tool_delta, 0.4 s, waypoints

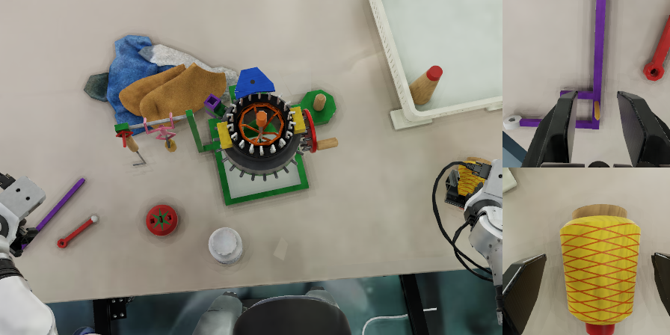R 397 878 213, 24 71 66, 94 0 -34, 80. L -385 876 132, 5 98 18, 78 7 -62, 30. Camera 927, 0 96 26, 100 0 0

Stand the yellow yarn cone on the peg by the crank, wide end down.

R497501524499499500501 L500500500500500500501
